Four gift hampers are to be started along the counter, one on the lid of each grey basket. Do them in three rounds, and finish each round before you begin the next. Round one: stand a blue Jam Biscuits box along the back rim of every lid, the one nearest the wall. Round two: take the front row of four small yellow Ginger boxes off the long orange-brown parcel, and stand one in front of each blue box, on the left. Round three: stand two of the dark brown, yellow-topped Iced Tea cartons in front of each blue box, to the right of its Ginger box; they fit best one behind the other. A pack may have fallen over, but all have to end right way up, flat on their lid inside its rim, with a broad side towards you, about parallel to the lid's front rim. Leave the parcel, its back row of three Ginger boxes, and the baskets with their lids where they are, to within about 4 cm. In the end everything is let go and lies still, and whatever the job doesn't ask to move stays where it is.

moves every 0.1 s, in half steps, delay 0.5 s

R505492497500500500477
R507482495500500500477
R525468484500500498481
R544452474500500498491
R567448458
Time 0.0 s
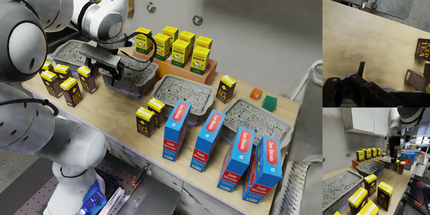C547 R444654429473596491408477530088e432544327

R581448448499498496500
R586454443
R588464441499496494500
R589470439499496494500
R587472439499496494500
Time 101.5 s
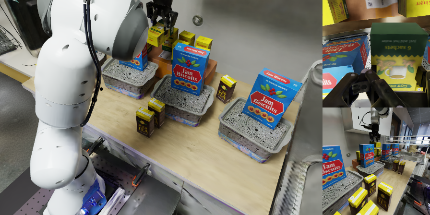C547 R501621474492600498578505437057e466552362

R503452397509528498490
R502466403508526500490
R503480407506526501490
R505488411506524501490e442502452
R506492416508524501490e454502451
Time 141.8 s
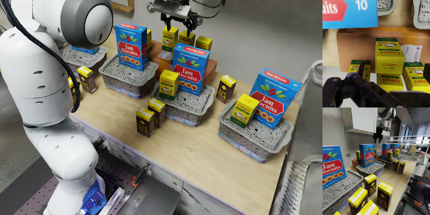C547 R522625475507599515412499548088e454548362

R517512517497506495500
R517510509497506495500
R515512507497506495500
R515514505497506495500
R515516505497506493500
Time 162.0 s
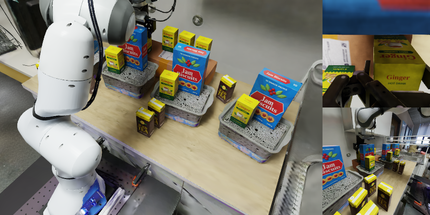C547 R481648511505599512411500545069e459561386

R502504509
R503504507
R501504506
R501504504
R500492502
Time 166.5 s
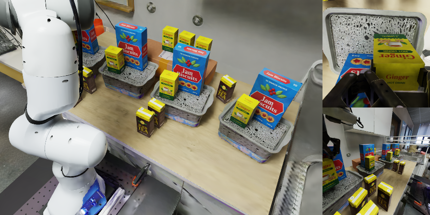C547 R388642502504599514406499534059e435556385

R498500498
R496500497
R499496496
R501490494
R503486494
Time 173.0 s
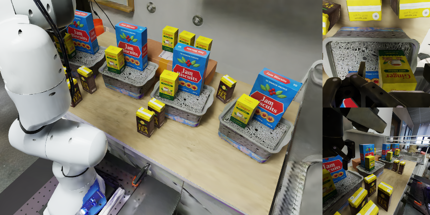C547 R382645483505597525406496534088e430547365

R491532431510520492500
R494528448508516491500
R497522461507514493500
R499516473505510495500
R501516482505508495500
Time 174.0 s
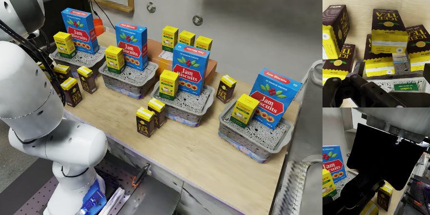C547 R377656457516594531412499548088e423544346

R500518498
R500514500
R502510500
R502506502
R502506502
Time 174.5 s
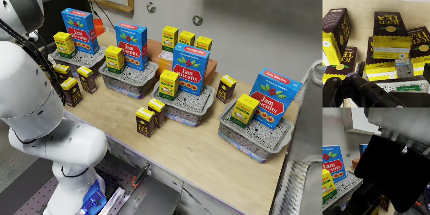C547 R377659456518593532413500550088e423544346

R502504502
R500504502
hold
hold
hold
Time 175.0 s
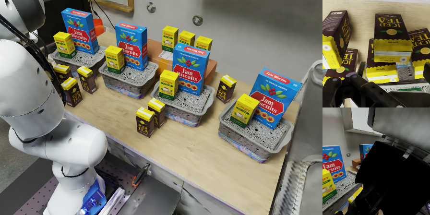C547 R377660455519593532414500551088e423544347

hold
hold
R500518500
R500536498
R500554498
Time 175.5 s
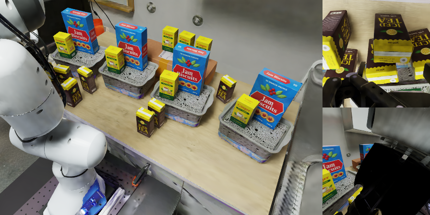C547 R377661455519593532414500550088e423544347

R498566498
R498562500
R496554499
R496534499
R496518501
R498504502500502500460
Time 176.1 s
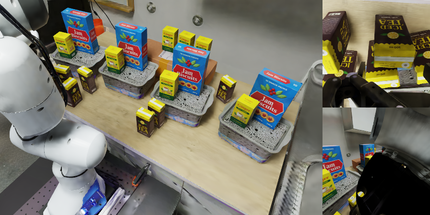C547 R378665455520592533414500550088e424544350

R499498504500502500460
R499496504500500500460
R499496504500500500460
R500496502500500500460
R500498502500500500460
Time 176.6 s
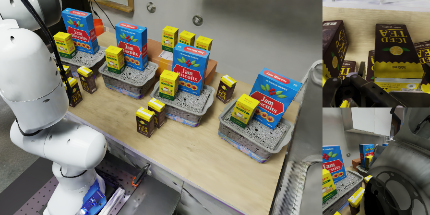C547 R378673455519593532414500550086e426546359

R500498502500500500460
R500498502500500500460
hold
hold
hold
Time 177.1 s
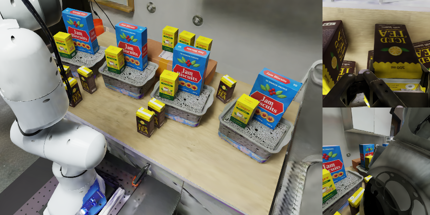C547 R378673455519593532414500551062e426546359

hold
R500486502
R500474502
R502448498
R507426495498498500490
R520388490500494500490
R532360484500492500490
R545340478502492500490
R550334471504490501490
R557350468504492501490
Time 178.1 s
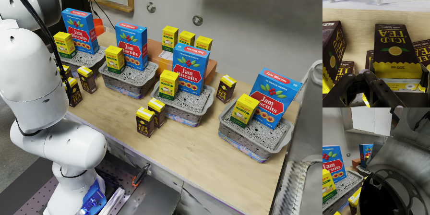C547 R376671455517594531414499551062e426545356

R559372468502492500490
R569404470500494500490
R577428472498494502490
R588452474496494501490
R595470473
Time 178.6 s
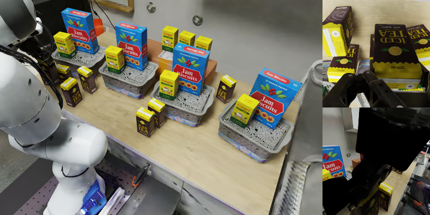C547 R381650455513595529412497548061e422544338

R595480473
R595490471498496500490
R593492471
R593496471498498498490
R595496473
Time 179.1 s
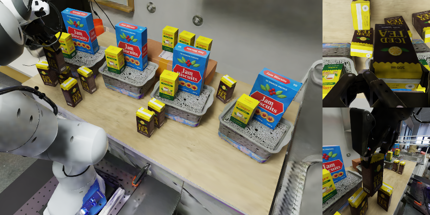C547 R395633454512595530411497546061e423545323

R598498476
R602498479501498496490
R603498483
R605498485503496494490
R604500487503496494490
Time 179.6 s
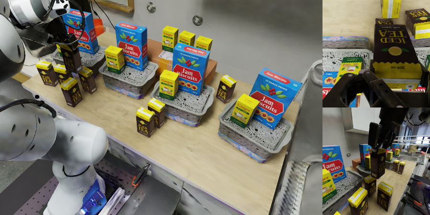C547 R413632453513595529411499545061e425546318

R606500490503496493490
R605502492503496493490
R603502493503496493490
R602502497503496494490
R601504503503496494490
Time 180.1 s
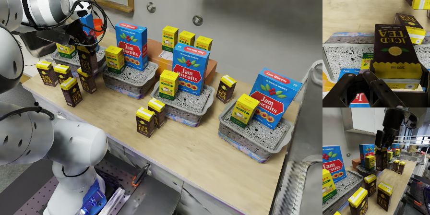C547 R430633451513595527411500545061e425547316

R600506507505496495490
R596512520505498495490
R594516532505498495490
R582520550505496497490
R570522562507496497490
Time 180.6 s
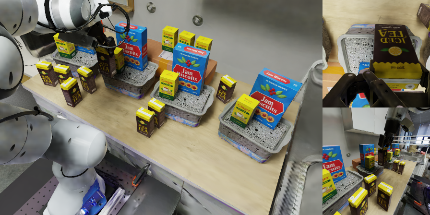C547 R449634450516595527411502545061e426547317

R556518568506496499490
R547516564504496499490
R534508545
R527506540
R522504533
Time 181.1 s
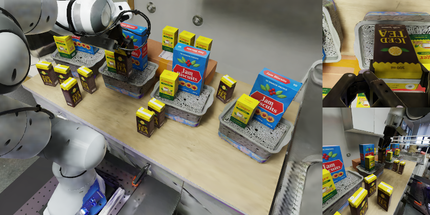C547 R465637454517594530411502546061e428545322

R521504530
R521504528505496497490
R519504526
R520504524
R518504522
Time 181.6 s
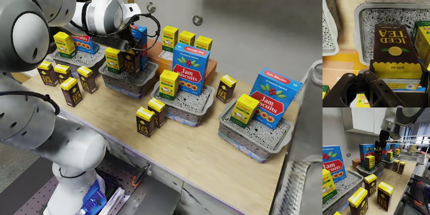C547 R471640462516594531411500545061e432543333

R518502522
R515500517
R513496515
R512494510
R511492508
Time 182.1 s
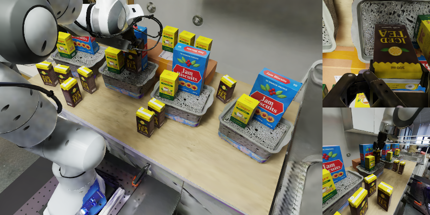C547 R473643466516593532411500545061e434543337

R511492506
R509492504
R509492504
R506496501
hold
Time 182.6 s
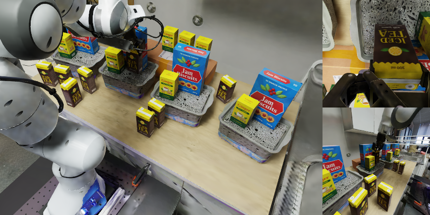C547 R474644468516593532411500545061e435543340

hold
hold
hold
R501504506
R504508513502500500490
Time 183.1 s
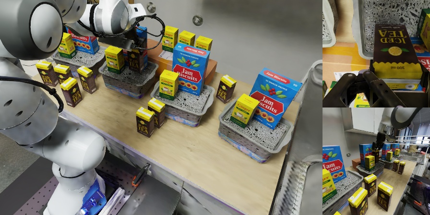C547 R475643469517593533410501544061e435543340

R504518513
R504524511
R503526507
R502520502
R500518500
R500518498
R498520498
R498522498
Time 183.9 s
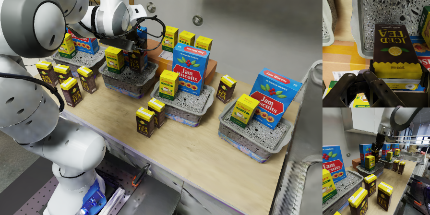C547 R476645470517592534410500543061e435543342

R499518496
R497512495
R497508495
R497504495
R497504495
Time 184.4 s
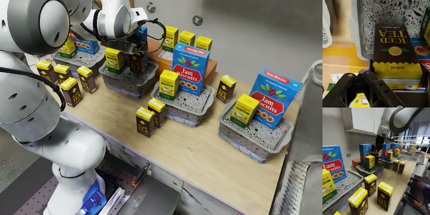C547 R476648471517593534410500543061e436543344

R497504495
R497504495
R497502495
R497500495
R497498495
R496498497
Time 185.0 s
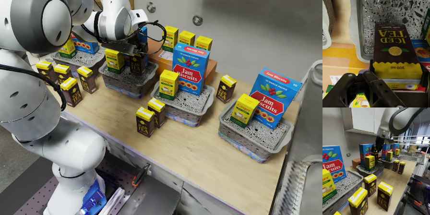C547 R476649471516593534410500543061e437543345

R498498498
R498496498
R500496498
R500496498
hold
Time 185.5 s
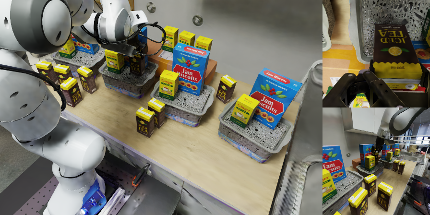C547 R476650471517593534410500544061e437543345

hold
hold
hold
hold
hold
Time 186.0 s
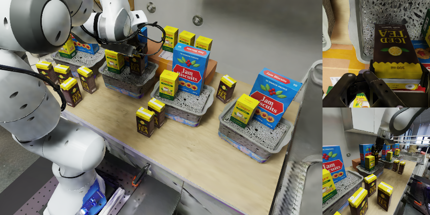C547 R476650471517592534410500544061e437543345

R500502498500498502524
R500502498500498500524
R500500500500498500524
R500502500500498502517
R500506498498498502507
R498510498
R498512498
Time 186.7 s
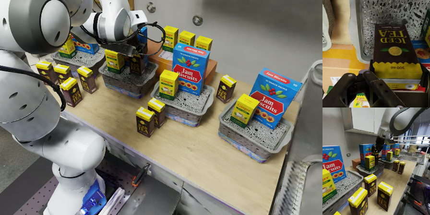C547 R476649470517592534410500544065e436543345

R498510498
R500508500
R500506502
R500504502
R497502504
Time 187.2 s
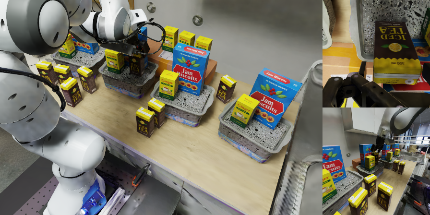C547 R476648470517592535410500543085e436543344

R498488502
R496474499
R489450496
R480430490500502500500
R454424483498506502500
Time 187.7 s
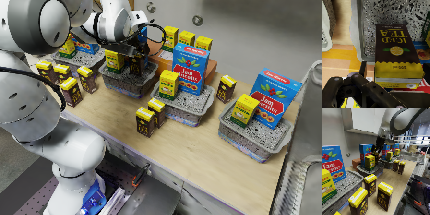C547 R476650470516593534410500543085e436543344

R431428479496508501500
R408450479493510503500
R395470482493512505500
R395488484493514505500
R399502487493514505500
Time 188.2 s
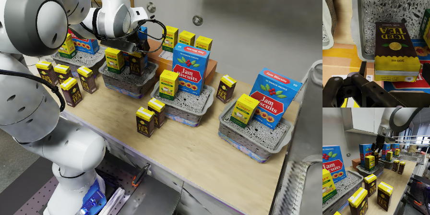C547 R476645469516593533410500543085e435543342

R402510490491514504500
R404514492491514506500
R405518494493514507500
R405522498493516507500
R406528501491516506500
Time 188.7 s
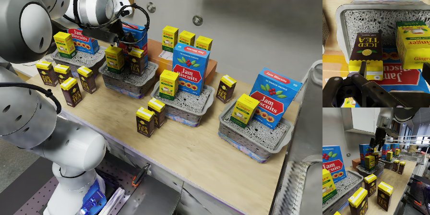C547 R459639466514595528411500547085e431543336

R406534502491516506500
R406538504491514506500
R407540505491514506500
R415544506493514505500
R426544506493514505500
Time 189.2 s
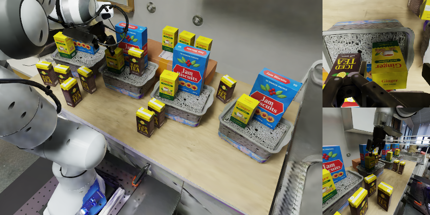C547 R442643464512597521414500551085e429543336

R440540507495512503500
R451534509495510503500
R461528511498508502500
R469520512500508500500
R477518512502508500500
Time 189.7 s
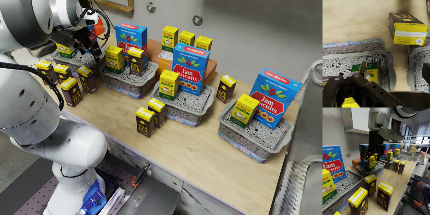C547 R425650463510598515417500556085e429543342

R483516513502506498500
R490516512504504499500
R491518515505504497500
R491518513505504497500
R491518513505504497500
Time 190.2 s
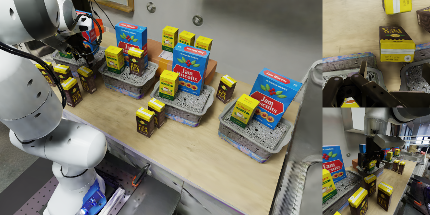C547 R418657462508599510419500559085e430543347

R496512511505504495500
R498508512505504495500
R500504512507504495500
R500500512507504495500
R500500512507502495500
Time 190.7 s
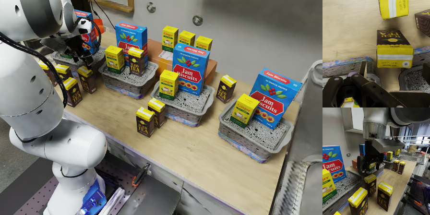C547 R416660462506599509420500560085e430544350

R500500510507502495500
R499500508505502495500
R499502504
hold
hold
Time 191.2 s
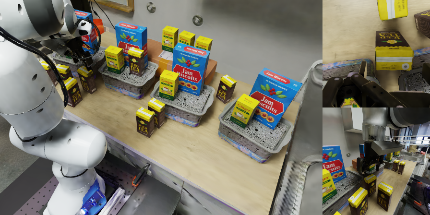C547 R416661463506599509420500560085e430544351

hold
hold
hold
R500516498
R501534496
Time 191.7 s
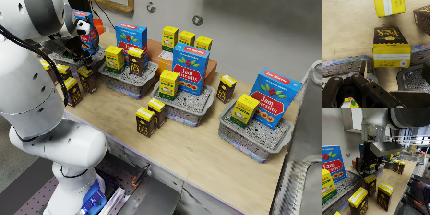C547 R416661464509599511421500561085e430544352

R501550496
R500562498
R500556500
R500548502
R499528504
R501514504
R504502503500502502460
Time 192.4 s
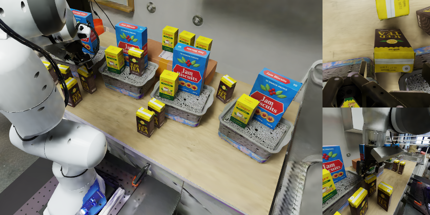C547 R416666463509599511420500561085e431544353

R506498503500502500460
R506496503500502500460
R506496503500500500460
R506498503500500500460
R506498503500500500460
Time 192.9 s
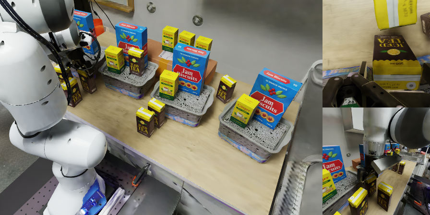C547 R415673463509599511420500560083e432545358

R506498503500500500460
R506498503500500500460
R504498503
hold
hold
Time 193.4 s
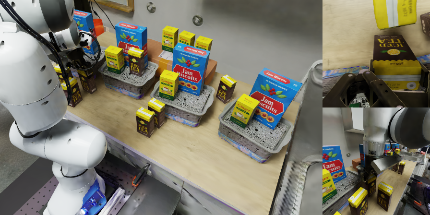C547 R415673463509599511421500561062e432545358

hold
R498486500
R498474498
R506452491498496502490
R514430482
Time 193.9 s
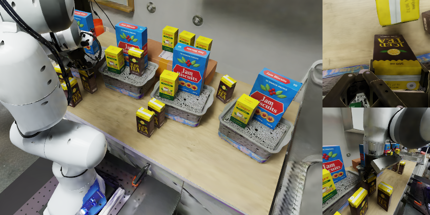C547 R416673463509599511421500561062e432545358

R532402461495492503490
R550382442495490503490
R570376430495486503490
R584378422497486504490
R596392425497484504490
R603404428499486504490
R598422443499488504490
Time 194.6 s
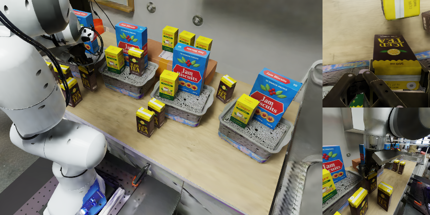C547 R418666462507599509419501559061e431544353

R590438456501490504490
R579450468501490504490
R577464482503492505490
R579470491504492503490
R582474499504494503490
